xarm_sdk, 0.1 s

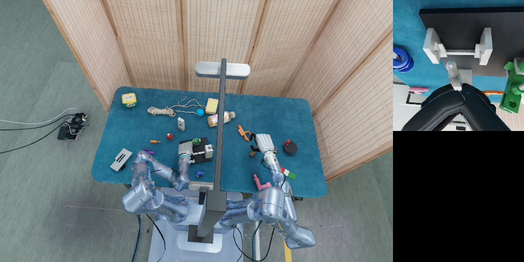R 396 -243 179, 16 74 -66, 93 12 36, 22, tips -29 100 108, -51 117 133, -52 87 95, -55 85 65, -70 83 53. L 351 60 61, 9 -72 -69, 98 19 -7, 10, tips 18 103 107, 43 108 134, 38 76 82, 48 74 63, 62 70 51. Camera -155 32 1297, 47 2 -88, 8 -100 2
right.set_servo_cartesian([395.7, -242.9, 179.1, 151.5, -41.5, 117.2])
right.set_gripper_position(201)
right.move_thumb(-29.4, 99.6, 108.3)
right.move_index(-50.9, 117.3, 132.8)
right.move_middle(-52.5, 86.9, 95.0)
right.move_ring(-55.1, 84.7, 64.8)
right.move_little(-70.4, 82.8, 53.1)
left.set_servo_cartesian([350.7, 60.3, 60.8, -174.2, 46.3, 105.5])
left.set_gripper_position(87)
left.move_thumb(17.6, 102.5, 107.5)
left.move_index(42.9, 108.4, 134.1)
left.move_middle(38.2, 76.0, 82.3)
left.move_ring(48.3, 74.5, 63.3)
left.move_little(62.3, 70.0, 51.1)

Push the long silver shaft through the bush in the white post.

right.set_servo_cartesian([395.7, -242.8, 179.3, 151.5, -41.5, 117.2])
right.set_gripper_position(246)
right.move_thumb(-29.0, 99.8, 107.6)
right.move_index(-50.8, 116.4, 132.4)
left.set_servo_cartesian([352.0, 53.7, 61.7, -175.0, 46.5, 104.7])
left.set_gripper_position(0)
left.move_thumb(17.6, 102.5, 107.7)
